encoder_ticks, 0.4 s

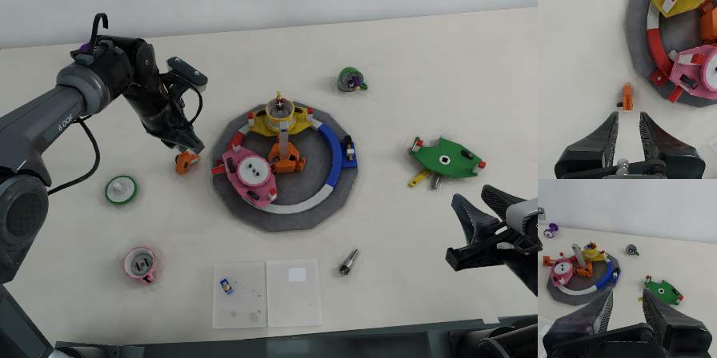R joints 12 17 -17 3 31 -3, 183 -256 223, 87 24 -42, 26 -97 -2, 37. L joints -11 115 -82 -5 60 29, 377 172 100, 6 -7 -100, -69 -72 0, 28. Camera 2 0 695, 43 2 -90, -4 -100 -4
2189,2246,1855,2088,2404,2009,37,1921,3355,1110,1987,2732,2382,28

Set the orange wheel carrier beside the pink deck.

2189,2246,1855,2088,2404,2009,36,1921,3355,1119,1988,2724,2390,29
